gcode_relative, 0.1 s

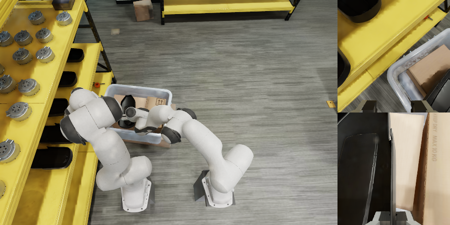R 518 292 -98, 33 6 -94, 1 -100 -6, 5. L 455 555 166, 18 18 -97, 71 -71 0, 34. Camera -196 50 1261, 49 -2 -87, -5 -100 -1

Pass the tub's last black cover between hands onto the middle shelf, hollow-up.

T1 G91 G1 X0.6 Y-3.4 Z14.1 A0.1 B0.1 C0.9 S0.0
T2 G91 G1 X0.0 Y0.0 Z0.0 A0.0 B0.0 C0.0 S36.1
